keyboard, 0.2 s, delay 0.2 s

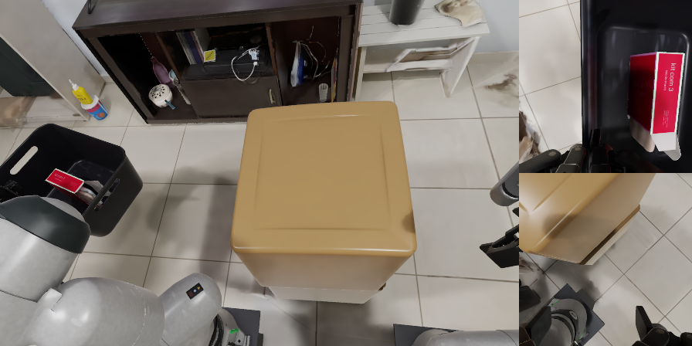R 312 574 172, -14 98 17, 77 0 64, 89. L -778 696 338, 7 99 16, 40 -17 90, 5. Camera 1030, -15 86 49, 99 17 0

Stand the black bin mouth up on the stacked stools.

L> d31 r48 w15 e5 x5
